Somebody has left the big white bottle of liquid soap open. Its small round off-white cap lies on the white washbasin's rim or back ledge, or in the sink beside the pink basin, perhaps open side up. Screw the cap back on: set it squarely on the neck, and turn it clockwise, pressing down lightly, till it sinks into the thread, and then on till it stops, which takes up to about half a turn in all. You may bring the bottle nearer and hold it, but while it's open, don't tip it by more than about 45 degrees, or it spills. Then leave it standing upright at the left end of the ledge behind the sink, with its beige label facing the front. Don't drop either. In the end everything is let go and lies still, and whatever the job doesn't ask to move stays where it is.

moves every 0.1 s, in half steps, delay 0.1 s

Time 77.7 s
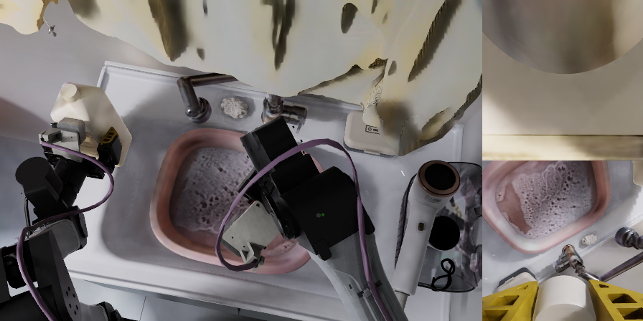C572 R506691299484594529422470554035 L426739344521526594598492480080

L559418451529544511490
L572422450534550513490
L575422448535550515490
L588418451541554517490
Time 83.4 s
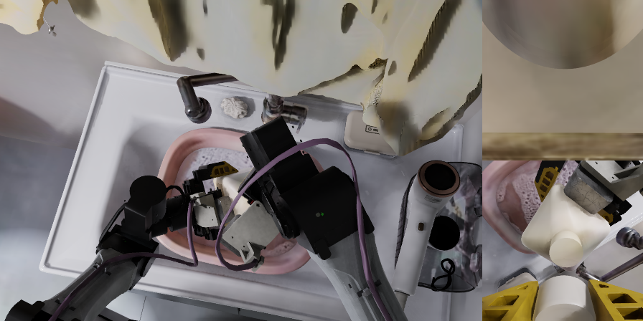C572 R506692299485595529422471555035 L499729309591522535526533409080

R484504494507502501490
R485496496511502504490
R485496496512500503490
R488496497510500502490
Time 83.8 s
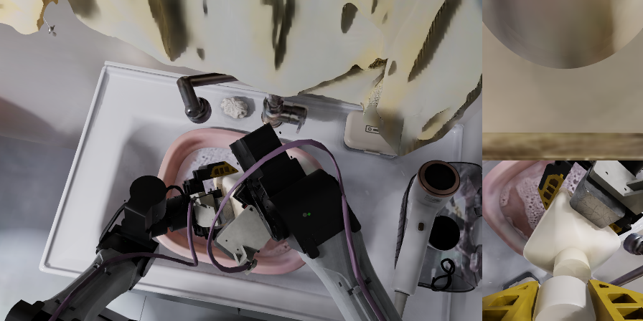C572 R504696298487595528422473556035 L499729309591522535526533409080

R487498501508500503490
R489500505508502503490
R491502504506502504490
R492496501506500504490
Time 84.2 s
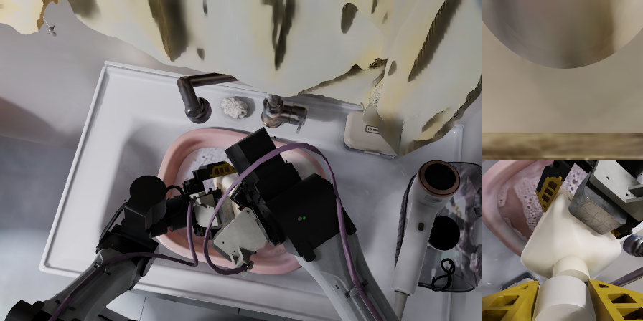C572 R503698298488595529422473556035 L499729309591523535527533409080

R496492500506500504490
R495492498506500504490
R495492498505500502490
R495492498
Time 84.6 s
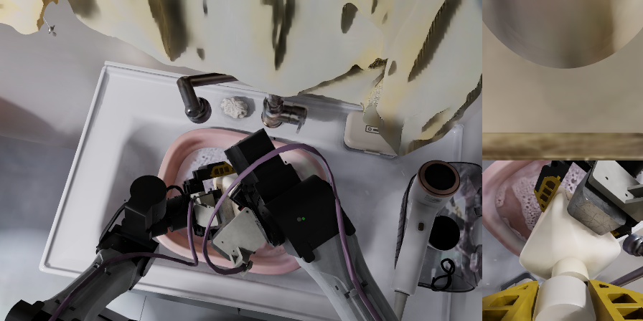C572 R503698298487595530422472556035 L499730309591523535527532409080

R495492498
R497492499
R500494500
R500496500
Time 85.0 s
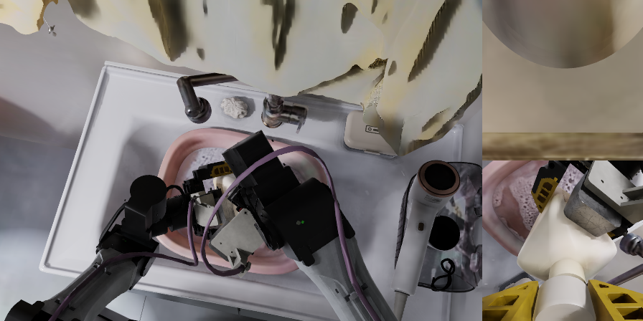C572 R503697298487594531422471556035 L499730309591523535527532409080

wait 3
R499500503
R498500505
R496504506
R495508509
R495512509
R493518510
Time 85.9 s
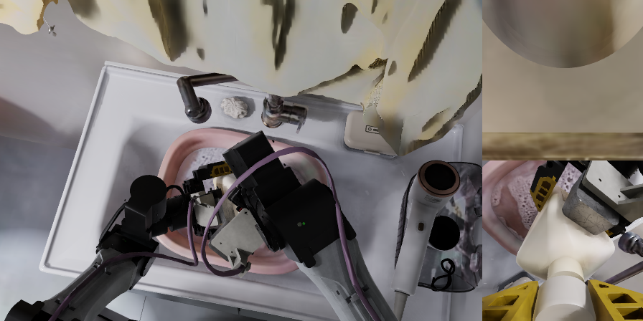C572 R502697298486594532422470555035 L499730309591523535527532409080

R495526509
R495528509
R494526511
R496524511
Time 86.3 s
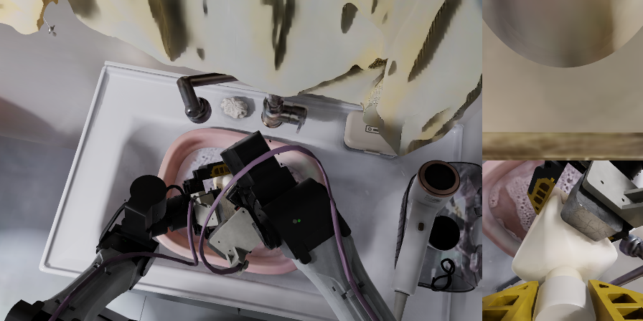C572 R502700299486594532422470555035 L499730309591523535527533409080

R496524511
R496528511
R494524511
R496524511
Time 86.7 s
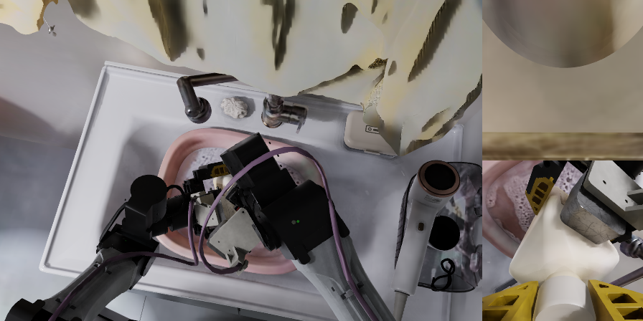C572 R502701300486593533423469555035 L499730309591523535526533409080

R496522511493522508490
R494522511490544516490
R496522511484564523490
R496522511483574525490
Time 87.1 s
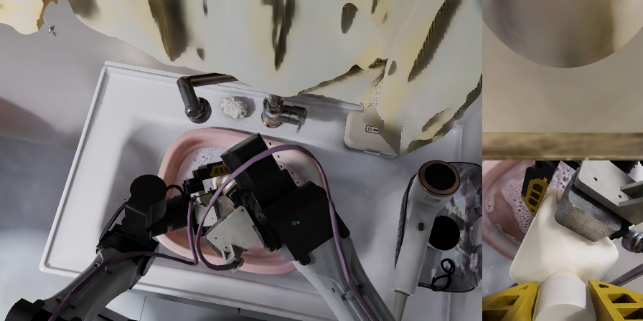C572 R501701300486593533430467563035 L499730309591523535527532409080

R496522511481580526490
R496520511480582529490
R496520511480584529490
R498520510477586528490
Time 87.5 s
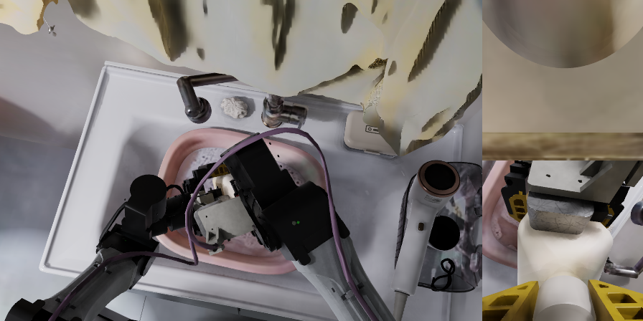C572 R501701301485593533462464585035 L499730309591523535527532409080

R498520510477586528490
R498520510477586528490
R498520510477584528490
R498522510477584528490
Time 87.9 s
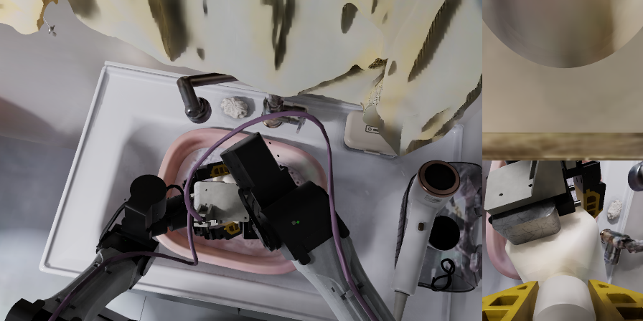C572 R501701301484593533504467594035 L499730309591523535526532409080

R500522509477584528490
R500522509476584529490
R500522509476586529490
R497522508476584529490
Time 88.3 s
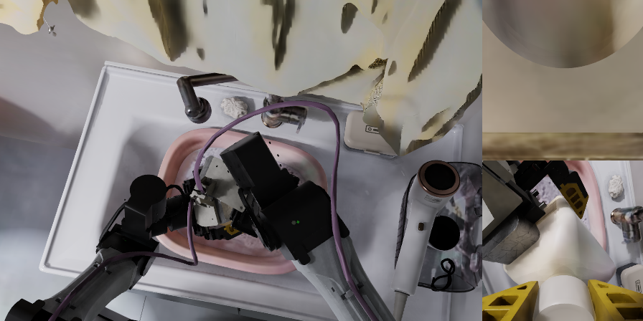C572 R501701302484593533544477587035 L499730309591523534526532409080

R496522506476584529490
R498522505476584529490
R498522505475584531490
R499520507476584530490 L498504501
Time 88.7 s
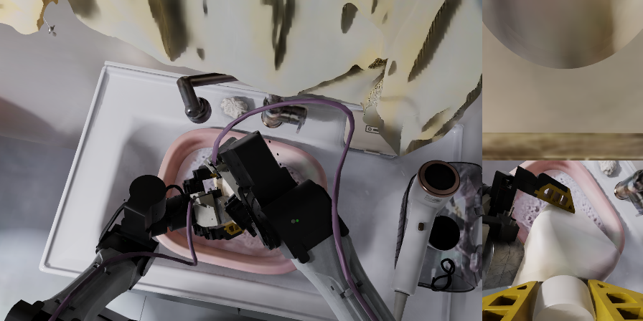C572 R502701303483593533577492563035 L499729309591522534526533409080

R498520505476584530490 L498504501
R498520505475586531490 L498506501
R500520509475596533490 L496504506
R499518513475606538490 L495500513503492503490
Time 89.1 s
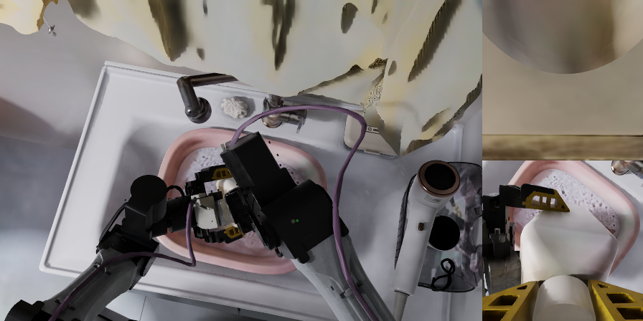C572 R502701301483594531592504539035 L500730306593523530523530407080

R497516517477612541490 L494498516505490502490
R497516517477608541490 L494498516505490502490
R496516515477608541490 L493498514505492502490
R496516515476612544490 L493498514505492502490
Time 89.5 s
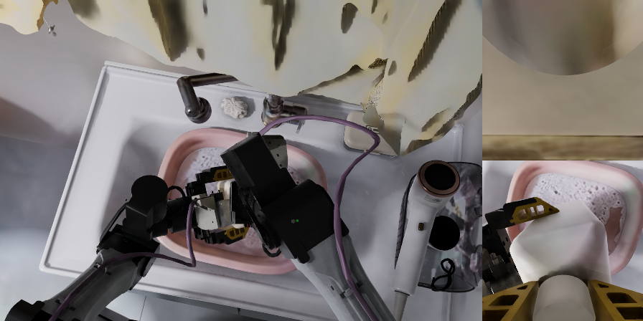C572 R503702301484594531599516502035 L500730306593523530522530407080

R495516513475616546490 L495498513505492502490
R495516513475616546490 L494498511504494500490
R493518510474610545490 L497500508
R493518508474608545490 L497502503
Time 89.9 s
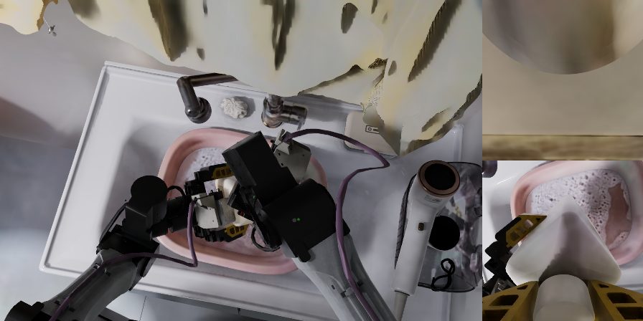C572 R504702302484593533587529460035 L499729308592523533525533409080

R492518506476606544490
R491518504476606544490
R491518504475612546490
R492516506474618549490
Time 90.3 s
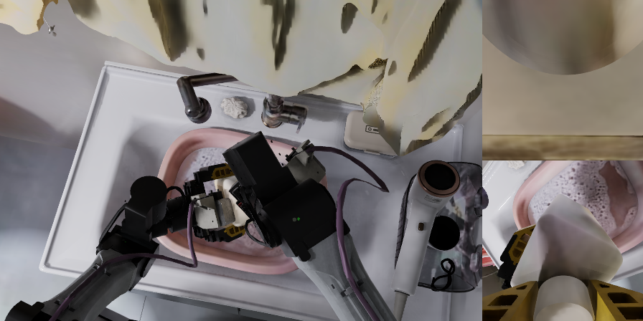C572 R505702301485593533564535431036 L499730308591523533525533409080

R491504504480598542490 L502498504
R493494503484572533490 L503496503
R496486500489548525490 L503496501
R497476497489538520490 L503496501
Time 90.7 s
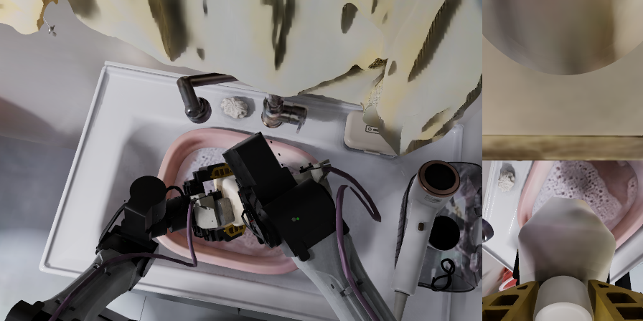C572 R505703301485593533535536413034 L499730308591523534525533409080

R497478499491534519490 L503500501
R498484501492532517490 L501504502
R499490503492530517490 L499510503
R499492503492530517490 L499512503498496505490
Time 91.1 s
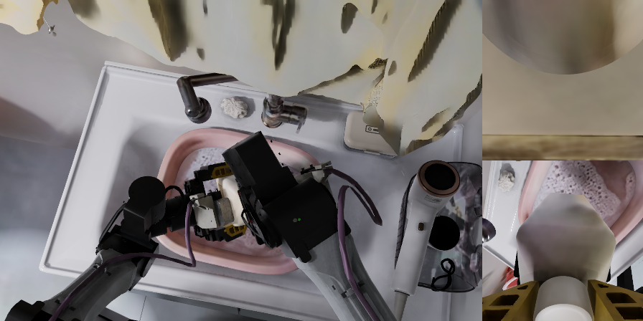C572 R504701300484593532532536412034 L499728308592520533525533409080

R497492503492530517490 L497510503498496505490
R497492503492530517490 L497510503498496505490
R497492503494530516490 L495510504498496505490
R495494504495528518490 L495512504498496505490
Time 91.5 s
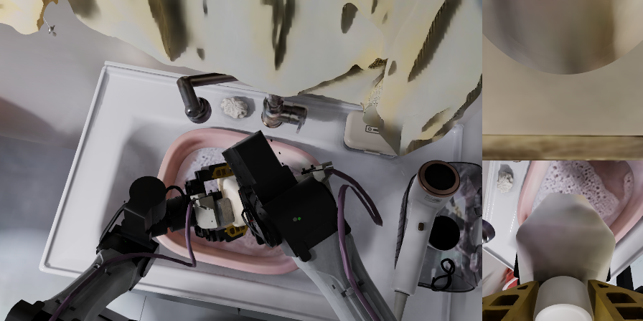C572 R505701300485594531532535412034 L500728307593520532524533409080

R495494504497528517490 L495512504498496505490
R495494504498526514490 L494512505500494504490
R495494504499524512490 L494512505500494504490
R495494504500520511490 L494510505500494504490
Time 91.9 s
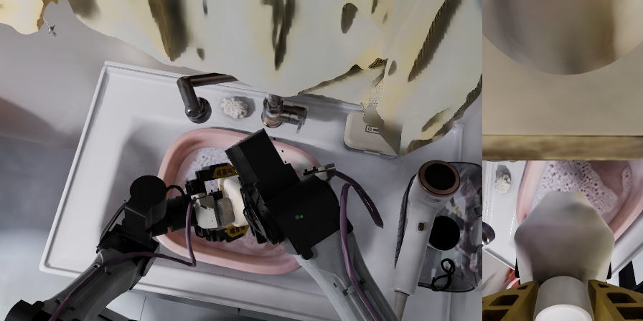C572 R505701300483594530527534410035 L500728307593520531524532408080

R496494506501516508490 L494510505500494504490
R496494506502510505490 L495510504500494504490
R496494506502508505490 L495510504500494504490
R496494506502508505490 L495510504500494504490
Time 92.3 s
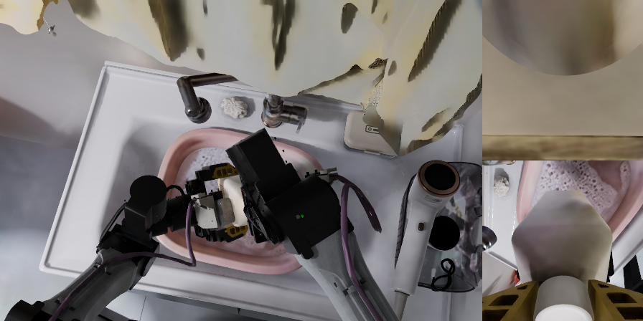C572 R505701300483594530522533408035 L500728307593521531524533408080

R496494506502508504490 L495510504
R498494505502508504490 L495510504
R497494503502508504490 L497510503
R497494503502508504490 L497510503
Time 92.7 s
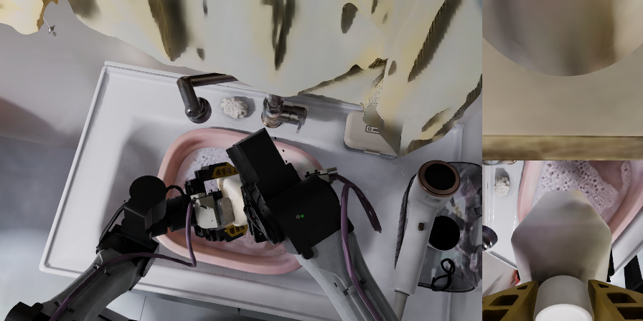C572 R505701300483594530521533408035 L500728307592521532524533409080

R497496503502506504490 L497510503
R497496503502506504516 L497512503
R497496503502506504516 L497510503
R497496503502506504514 L496510502
R509514491499488487500 L512492477494516492490
R519530483494478476500 L532464459500532480490
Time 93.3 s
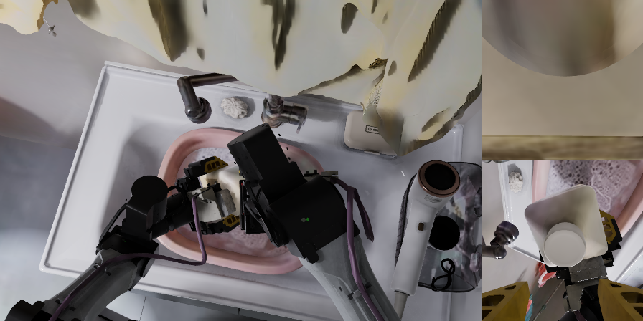C572 R501696302476590536503538408049 L494735313582532548536536414080

R520532482495474474500 L540446458504538474490
R524514476496472476500 L538444459505538473490
R525490473498472477500 L536446459506538475490
R524476471504474485500 L506452471504530474490
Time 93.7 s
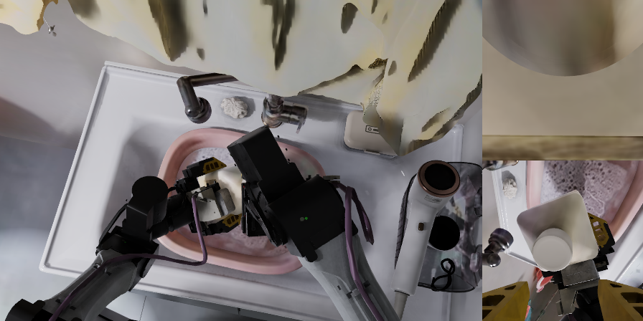C572 R503698301479592533504535406049 L494735313582531547537534413080

R522468470510476489500 L475460483497520475490
R523476468514476492500 L446470496494510476490
R521484473511476491500 L456480489492510482490
R524490471514478492500 L459484481492512482490
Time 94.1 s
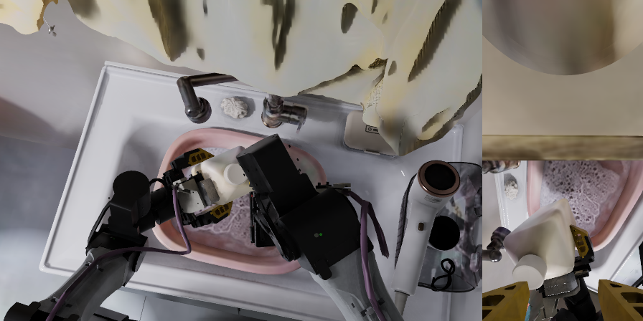C572 R506694296478591535504537407049 L487731318582524551544530415080

R522496470519478494500 L459486477489514481490
R526498464523478496500 L449488479487512477490
R518490477523478498500 L461490478489512481490
R507484497522478495500 L463490477489514481490
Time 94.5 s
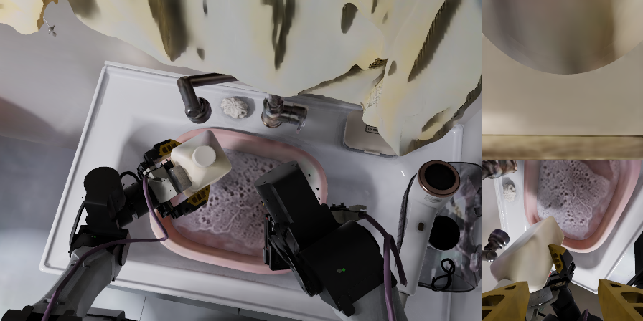C572 R511694289476589539503540409049 L476730323578521559554524420080

R496492511516478491500 L463494477487516482490
R492504517510478489500 L453496479484514479490
R493506514509478487500 L467498480485514481490
R495506513508478488500 L469498485484514479490
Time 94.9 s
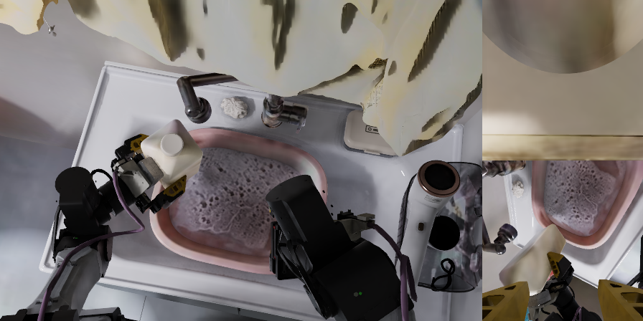C572 R512691288474587543502545411049 L464729326573518566563520425080

R494506511508478488500 L467494491484514479490
R496506511508480488500 L456490496485512476490
R497506508506482489500 L469486494489514481490
R498504505504484489500 L474490501488512479490
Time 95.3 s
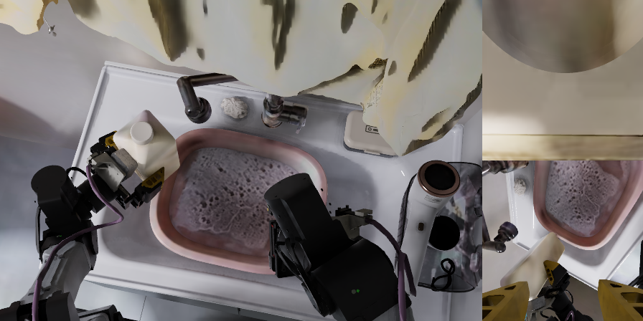C572 R511692289474586544506546412049 L453729329567518572571512431080

R498502501503488492500 L476494506487510477490
R499498498503492497500 L474498510486508478490
R499496498 L469496527489498481490
R499496498 L471492544494494483490
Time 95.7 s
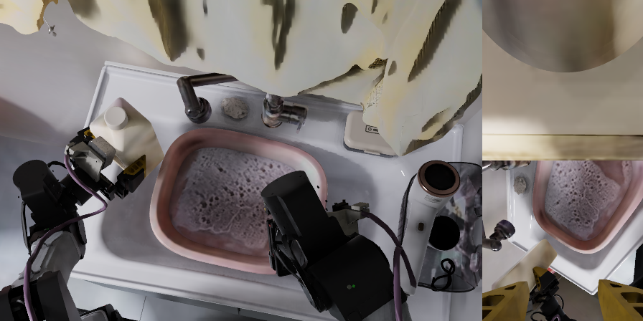C572 R511693290475587543513547413049 L445729334561518577578505437080

R501496497 L481492546496492486490
R501496497 L484494556499486487490
L485492564500482491490
L490490566503484492490
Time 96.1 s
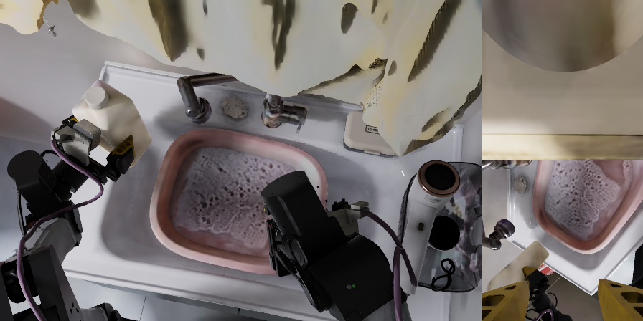C572 R511693290475587543514547413049 L438730343550517585586500449080

L489490573504480494490
L487486578506476495490
L488486576507478497490
L489484573507478497490
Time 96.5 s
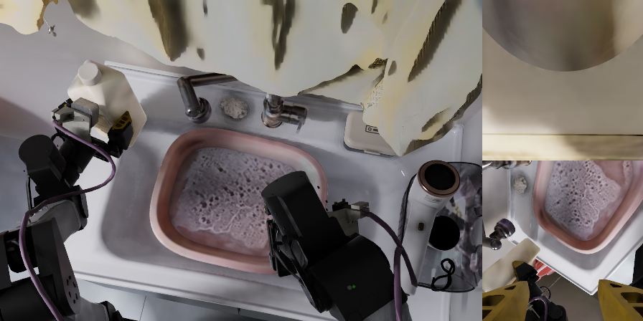C572 R511692290475587543514548413049 L434732355536518591593498464080

L490484566508480499490
L491482559511484500490
L496480550511488500490
L503482540511494500490
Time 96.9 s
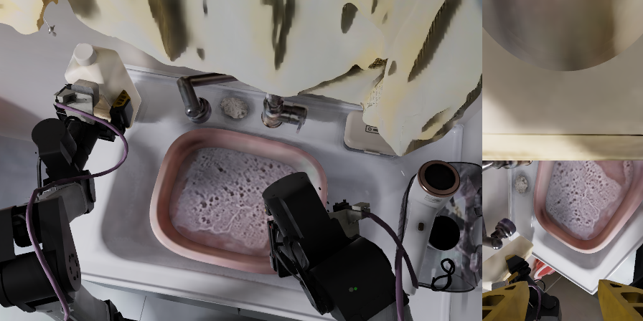C572 R511692290475586544513548413049 L431735365522520596598497478080

L509480533510500502490
L515478528512506501490
L518478525512508501490
L520478524512510501490
